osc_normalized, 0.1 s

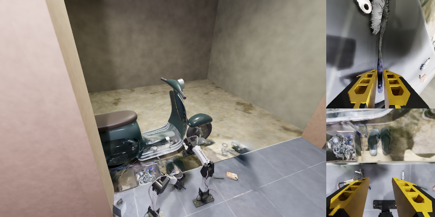R 336 -222 448, 36 0 -93, -1 -100 0, 46. L 193 -109 198, 23 -42 -88, 43 -76 48, 10. Camera -652 376 1635, 83 -28 -49, -32 -95 0

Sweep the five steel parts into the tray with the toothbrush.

[0.000, 0.000, 0.000, 0.000, 0.000, 0.000, 0.02, -0.030, 0.096, 0.001, -0.003, 0.005, -0.105, 1.00]
